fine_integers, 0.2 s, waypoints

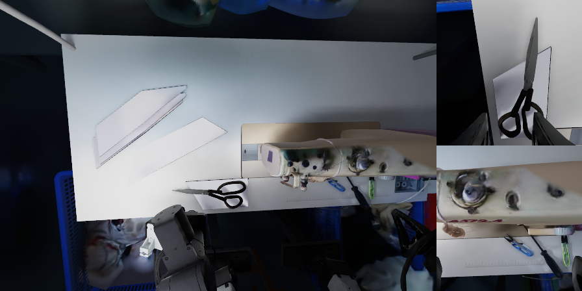R 270 -206 328, 49 -2 -87, -3 -100 1, 98. L 208 243 147, -1 -1 -100, 100 -4 -1, 34. Camera 460 229 695, -11 -11 -99, -2 -99 11
27024,-20649,32791,30265,-449,7891,9820,20808,24349,14672,-22669,-21676,202,3422

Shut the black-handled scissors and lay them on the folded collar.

done
